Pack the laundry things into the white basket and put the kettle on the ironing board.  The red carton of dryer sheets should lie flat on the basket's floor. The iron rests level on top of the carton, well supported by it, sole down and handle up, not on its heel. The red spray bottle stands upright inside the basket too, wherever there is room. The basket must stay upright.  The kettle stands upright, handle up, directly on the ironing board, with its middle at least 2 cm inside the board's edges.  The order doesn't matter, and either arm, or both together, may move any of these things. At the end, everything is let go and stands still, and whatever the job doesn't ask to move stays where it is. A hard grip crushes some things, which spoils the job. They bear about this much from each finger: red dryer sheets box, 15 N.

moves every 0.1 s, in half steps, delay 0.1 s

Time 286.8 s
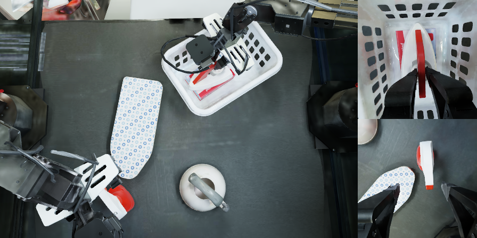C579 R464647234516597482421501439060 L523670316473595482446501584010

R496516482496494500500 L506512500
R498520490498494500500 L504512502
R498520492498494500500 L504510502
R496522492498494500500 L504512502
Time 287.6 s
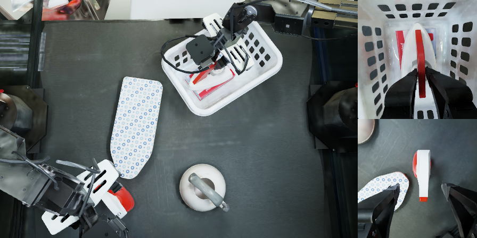C579 R465651233517596480426500433060 L523670316473595482446501584010

R496506496 L504510500
R498506496 L504512502
R498506496 L504510502
R498504496 L504510500
L504510500
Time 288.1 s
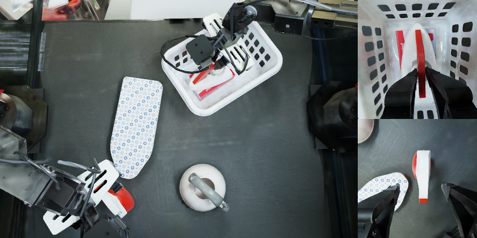C579 R464652232517596480426499433060 L523670316473595482446501584010

L504510500
L504510502
L504512500
L504510500
L502510500
L504510500
L504510502
R502516492500504500500 L504510502500498498522
R504532484500508500500 L504510500500498498522
R506544484500510500500 L504488500500500498517
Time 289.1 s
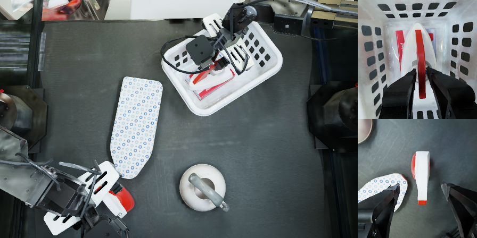C579 R465655231517596479425499434060 L523672316475595482446502584029

R506548486500510500500 L504460502
R506542490 L502432504
R506534494 L496404508
R504522498 L496418508
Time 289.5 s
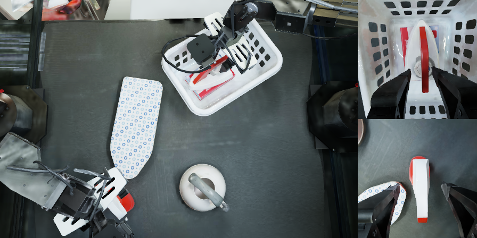C579 R465662229516596479423499436060 L525665316477595481445504584031

R502518498500502500486 L496416508
R500514498500502498486 L494408508
R502508500500502498492 L494418508504502504500
R500504500 L494422506
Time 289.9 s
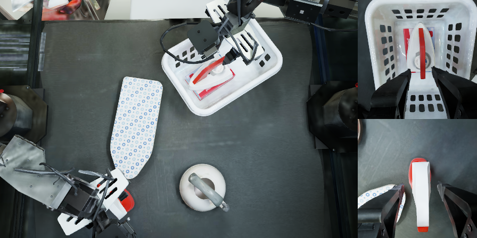C579 R466665229516596478423499436047 L524653316477595481445503584031

L494420504
R500500500502502500460 L492420502502500506500
R500500500502502500460 L492428502502502506500
R500502502502502500467 L496448502
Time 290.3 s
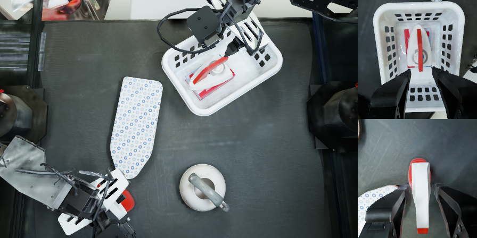C579 R466665228516596479423499437032 L524644317477595481446503584031

R502500500500502500469 L496466500
R500500500500502500469 L498476502
R502500500500500500469 L496480502
R502474500496500494490 L496480502
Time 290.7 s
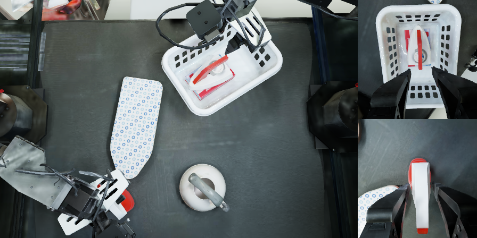C579 R465665228516596479422499437032 L524642317477595481446503584031

R502448500492498490490 L496480502
R504422500490496484490 L498484502
R506406500488494482490 L498490500
R506404498488494482490 L500494500
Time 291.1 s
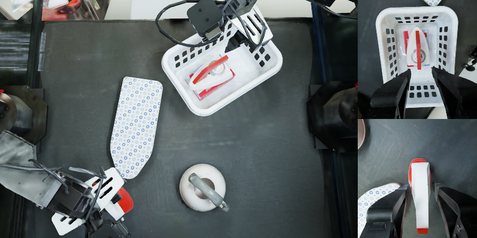C579 R465655229522594476423502436032 L523640317475595482446502584031

R512402498486494482490
R518402500486492482490
R522400504486490482490
R538408517488484484490
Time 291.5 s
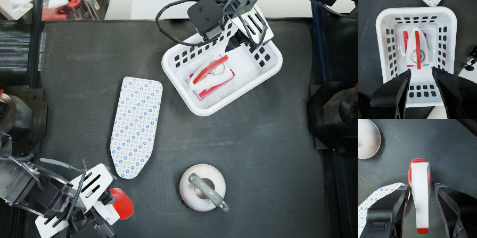C579 R467640229531591471425504433032 L523639317475595482446501584031

R550414527490480486490
R556420535490478488490
R563436539492476490490
R571452543494474494490
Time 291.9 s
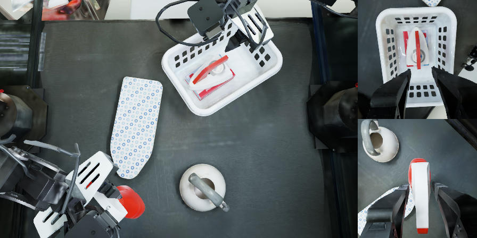C579 R474630234538588471433505426032 L523639317475595482446501584031

R575464543496474498490
R577474545498474500490
R579480547498474500490
R579484547498476500490
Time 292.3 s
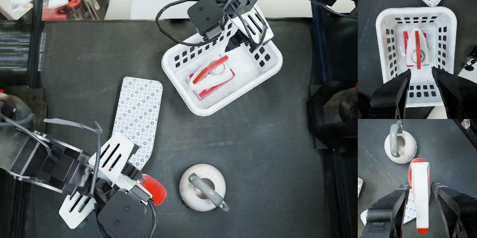C579 R489627243541588477445504416032 L523639317475595482446501584031

R579484547498476500490
R579482549498476500490
R577482547498476500490
R579482549498478498490
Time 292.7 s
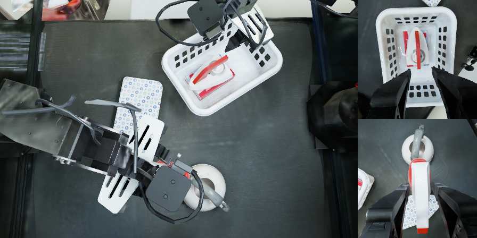C579 R500627250541589482455503411032 L523639317475595482446501584031

R577482549498478498490
R577482551498478496490
R577484551498478496490
R575486551496480496490
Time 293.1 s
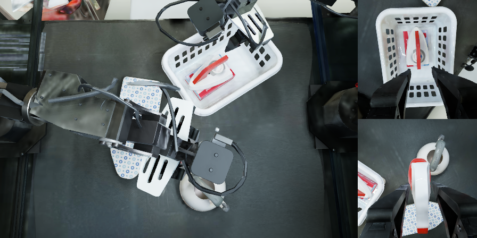C579 R514627258543590487466502406032 L523639317475595482446501584031

R575486551496480494490
R571502549498480498490
R567514545498480500490
R563522543498482500490
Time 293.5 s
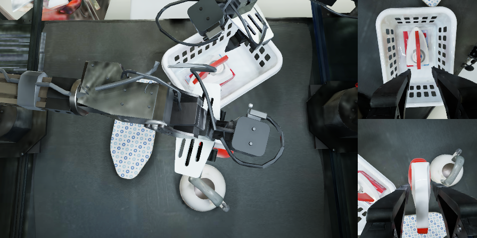C579 R527632266542590491477501403032 L523639317475595482446501584031

R547532537500484504490
R536544530500486508490
R528546524500488510490
R518540516500490510490
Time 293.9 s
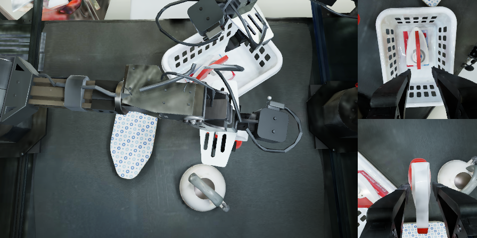C579 R533645270534594494483500401032 L523639317475595482446501584031

R510528514500492508490
R506518510500494504490
R506510510500494502490
R506496510
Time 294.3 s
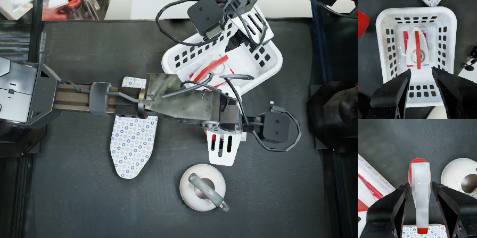C579 R534653270528596495485500401032 L523639317475595482446501584031

R506494510500494500490
R506490508
R506492508500496498490
R506490510500496498490
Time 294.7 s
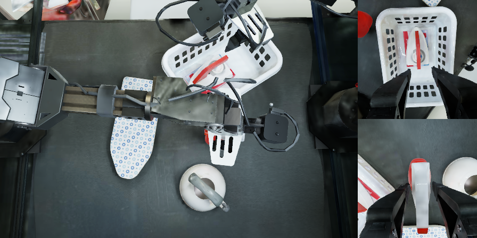C579 R534656270525597496486500401032 L523639317475595482446501584031

R506492508
R506490506498494498490
R506484506498494496490
R504480506
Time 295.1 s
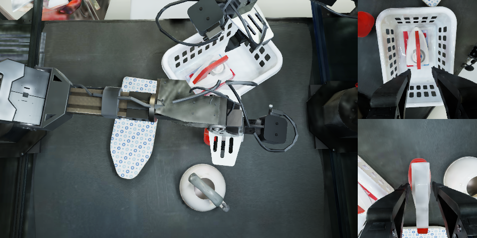C579 R534659271523597496487499401032 L523639317475595482446501584031

R506474506498498494490
R506474506498498494490
R506474508500498494490
R506474508500496494490
R506476506500498494490
R504478508
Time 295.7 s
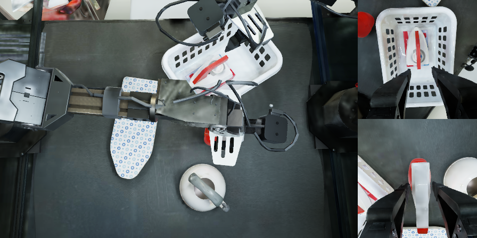C579 R534658271524597496487499401032 L523639317475595482446501584031

R502482504
R502482500
R500484498
R500490500
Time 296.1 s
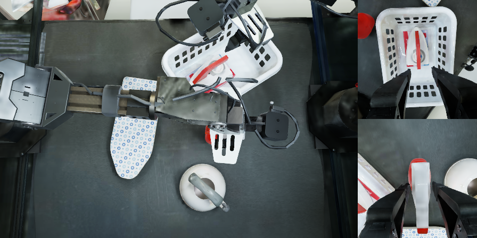C579 R534656272526597496488499401032 L523639317475595482446501584031

R500494500
hold
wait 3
R500518498
R498532500
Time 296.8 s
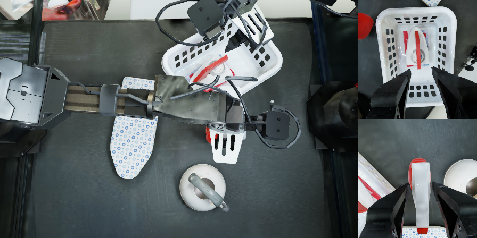C579 R535656272527596496488499401032 L523639317475595482446501584031

R498538498
R498534500
R496530498
R496526500
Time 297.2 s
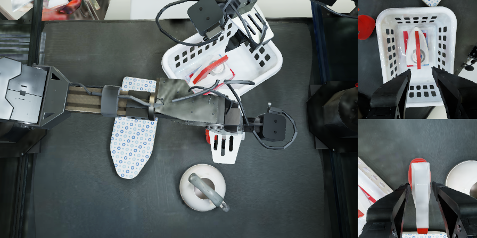C579 R535661272527596496488499401032 L523639317475595482446501584031

R496524500
R496518500
R496518500
R498520500
